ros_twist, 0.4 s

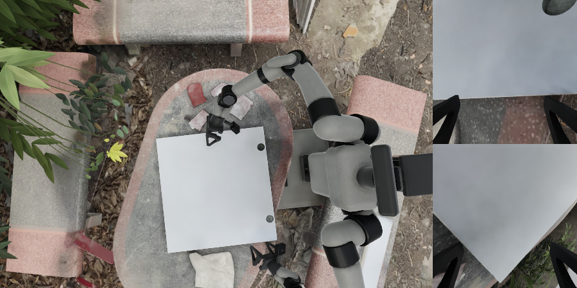R 440 -200 53, 40 61 -68, 8 72 69, 89. L 263 299 45, 41 -63 -66, -84 3 -55, 89. Camera 419 -88 1390, -1 -6 -100, -100 9 0

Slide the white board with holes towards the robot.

right_twist: {linear: {x: 0.008, y: 0.009, z: -0.002}, angular: {x: 0.00, y: 0.00, z: 0.00}}
right_gripper: {position: 0.089}
left_twist: {linear: {x: -0.065, y: -0.026, z: 0.003}, angular: {x: 0.01, y: 0.00, z: 0.01}}
left_gripper: {position: 0.089}
